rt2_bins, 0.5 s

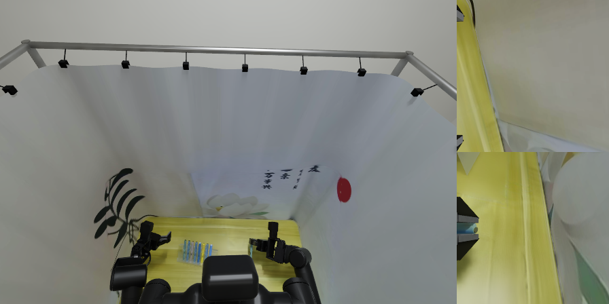R 344 -156 90, 46 51 -73, 11 -85 -52, 13. L 363 325 220, 79 -23 -57, -28 -96 0, 107. Camera -53 22 1297, 66 -3 -75, -1 -100 3

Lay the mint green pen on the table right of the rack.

0 140 102 103 98 174 101 255 128 128 128 128 128 128 0
